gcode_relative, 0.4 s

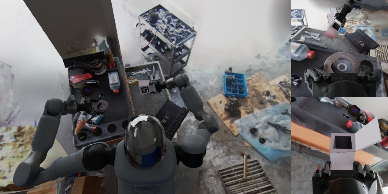R 551 -34 26, 14 82 -56, 84 20 50, 54. L 357 287 147, 29 -72 -63, -90 -42 8, 98. Camera -127 -1 1198, 46 -1 -89, -3 -100 -1

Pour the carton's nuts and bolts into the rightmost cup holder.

T1 G91 G1 X-37.8 Y33.9 Z44.0 A-4.4 B-11.5 C10.9 S39.3
T2 G91 G1 X0.0 Y0.0 Z0.0 A0.0 B0.0 C0.0 S83.8
